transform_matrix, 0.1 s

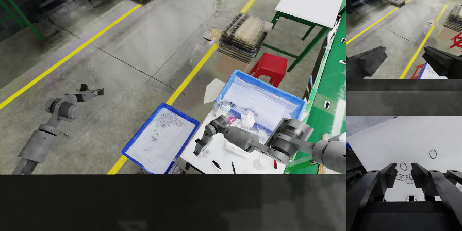R 411 -173 21, -1 0 -100, 64 -77 0, 31. L 695 455 301, 73 -3 -68, -2 -100 3, 74. Base. Camera 107 1 1079, 47 0 -88, 0 -100 0
right matrix: 0.770 0.638 -0.007 0.411 0.638 -0.770 -0.003 -0.173 -0.008 -0.002 -1.000 0.021; gripper: 0.031
left matrix: 0.680 -0.020 0.733 0.695 0.008 -0.999 -0.035 0.455 0.733 0.029 -0.680 0.301; gripper: 0.074
base: 0.000 0.000 0.000

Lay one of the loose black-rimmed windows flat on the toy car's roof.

right matrix: 0.770 0.638 -0.007 0.413 0.638 -0.770 -0.003 -0.171 -0.008 -0.002 -1.000 0.020
left matrix: 0.679 -0.021 0.734 0.695 0.008 -0.999 -0.035 0.455 0.734 0.030 -0.679 0.301
base: 0.000 0.000 -0.001
